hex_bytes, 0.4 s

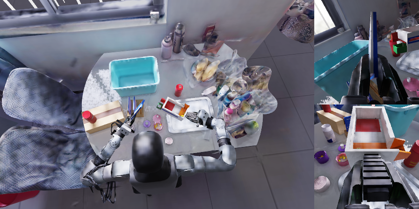R 173 900 297, -85 32 42, 45 1 89, 22. L -127 838 279, 55 -7 83, 79 38 -49, 8. Camera 1068, -1 93 37, 100 1 0

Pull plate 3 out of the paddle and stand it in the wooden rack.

800800800800800800FFF78A7EE8FA90A692679FFF
